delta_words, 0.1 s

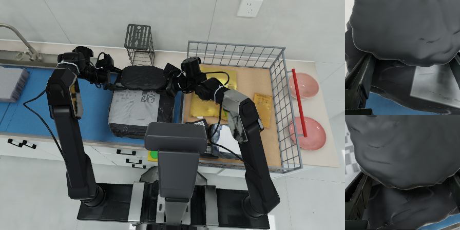R -45 744 478, -79 51 33, 38 0 92, 75. L -217 740 497, 81 56 15, 18 -1 -98, 77. Camera 936, 0 91 41, 100 0 0

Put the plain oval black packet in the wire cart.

R left 4 up 22 near 1 ccw 1 tipleft 1 open 1 L right 6 up 21 near 2 tipaway 1 cw 1 tipright 1 open 1
